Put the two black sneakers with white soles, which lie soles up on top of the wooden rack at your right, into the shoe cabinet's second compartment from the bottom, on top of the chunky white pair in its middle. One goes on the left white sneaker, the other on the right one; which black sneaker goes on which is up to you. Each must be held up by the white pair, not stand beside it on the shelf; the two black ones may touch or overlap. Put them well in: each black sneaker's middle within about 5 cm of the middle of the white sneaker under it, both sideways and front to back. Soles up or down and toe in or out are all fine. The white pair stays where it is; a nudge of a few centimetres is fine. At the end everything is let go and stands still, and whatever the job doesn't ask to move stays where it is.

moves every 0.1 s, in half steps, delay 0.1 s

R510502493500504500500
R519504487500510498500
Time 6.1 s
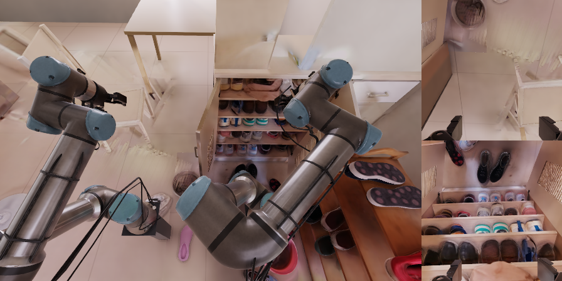C556 R583640394501587549400500502087 L398638392502586550400503498088

R548510468502524496500
R572514450502538494500
R609520427501556490500
R635526409503570488500
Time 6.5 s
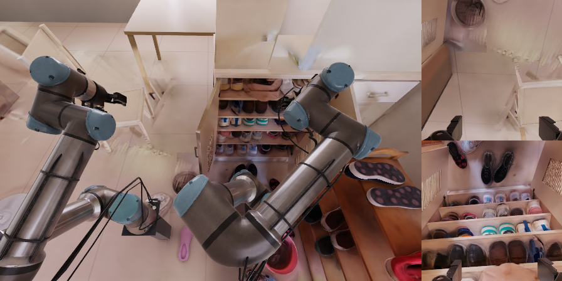C556 R589642389508587549401502513087 L398638392502586550400503498088

R656530394503580486500
R668532383503586484500
R675532376505590484500
R677534372505592484500
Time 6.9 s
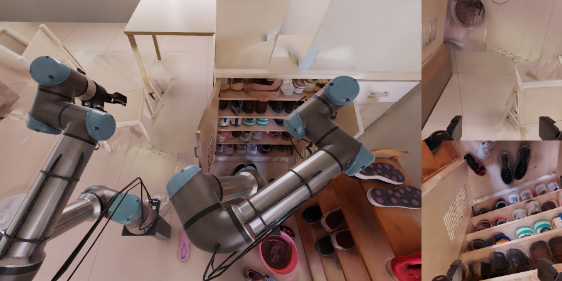C556 R608645377529585543411507545087 L398638392502586550400503498088

R678534368507592483500
R678534366507590485500
R680532366509590485500
R680532366511588485500
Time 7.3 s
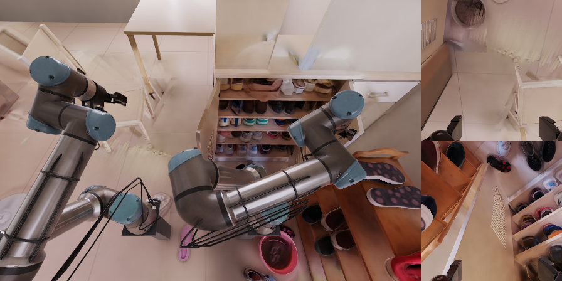C556 R630649362549582531435511575087 L398638392502586550400503498088

R680534368513586487500
R683536370513586487500
R683536374515584487500
R683536378517582487500
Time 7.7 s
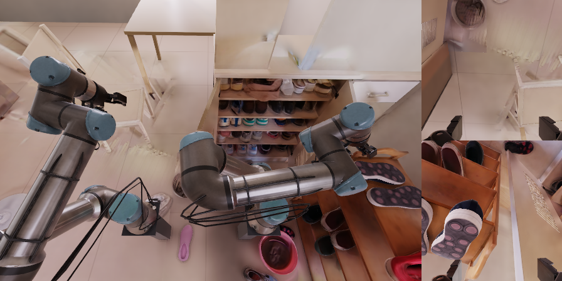C556 R652653346562577514467509594087 L398638392502586550400503498088

R670534393517576487500
R657532404517568489500
R623526426513554491500
R594520445512540493500
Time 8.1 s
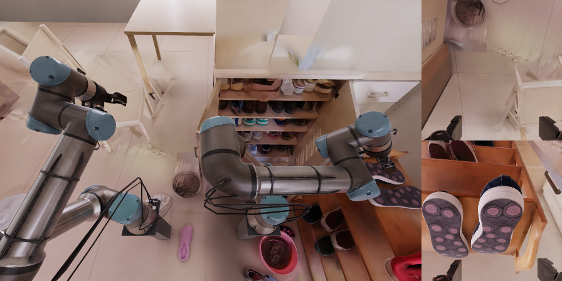C556 R672657334568574499497503600087 L398638392502586550400503498088

R561510463508526493500
R539506479504516496500
R521502488502508498500
R512500493
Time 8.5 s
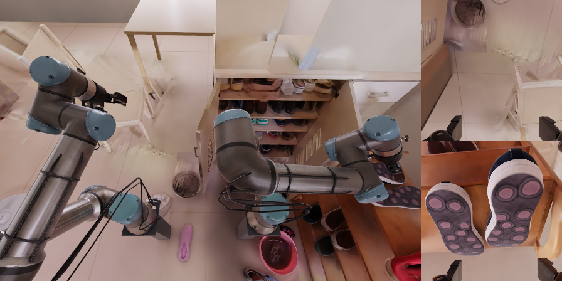C556 R679659329569572494508500600087 L398638392502586550400503498088

R506500498
hold
hold
hold
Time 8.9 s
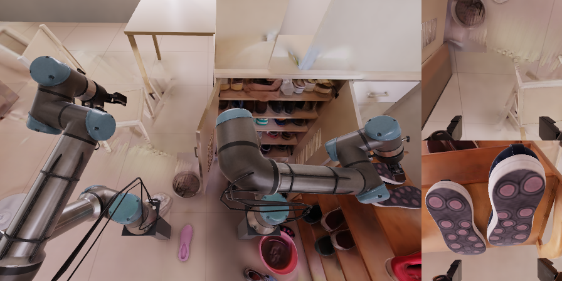C556 R680659329569572494508500600087 L398638392502586550400503498088

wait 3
R494504504500500496500
R490510507499500492500
R477524518498500478500
R464538529498500468500
R453552540497502456500
R443560546496502448500
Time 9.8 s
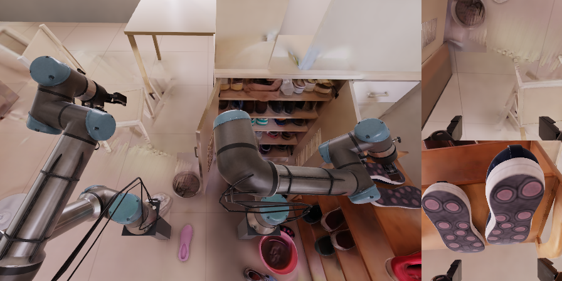C556 R678662331576565493509500600087 L398638392502586550400503498088

R447570540496502446500
R454576534496500448500
R467582521496500452500
R479586512497500458500
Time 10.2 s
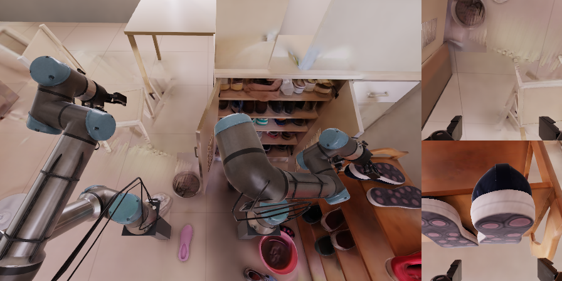C556 R673670336588546491509500600087 L398638392502586550400503498088

R490584505497500466500
R498580502498500472500
R502568500498500480500
R504558500499500484500
